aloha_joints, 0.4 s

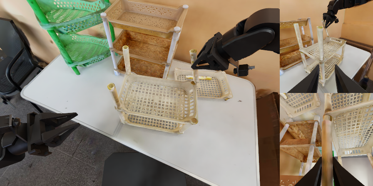R joints -81 56 96 -113 101 -5 -51, 509 -159 274, 22 43 -87, -89 45 -1, 18. L joints -33 -41 16 117 40 -57 1, 321 205 261, 44 -90 -4, -90 -44 0, 29. Torso joints 40. Base. Camera 219 26 586, 50 0 -87, 0 -100 0
[-0.571, -0.719, 0.286, 2.050, 0.704, -1.003, 0.015, 0.29, -1.417, 0.980, 1.671, -1.981, 1.765, -0.085, -0.889, 0.18, 0.040, 0.000, 0.000, 0.000]

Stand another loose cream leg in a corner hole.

[-0.571, -0.719, 0.286, 2.050, 0.704, -1.003, 0.015, 0.29, -1.416, 0.963, 1.681, -1.988, 1.769, -0.070, -0.900, 0.00, 0.040, 0.000, 0.000, 0.000]
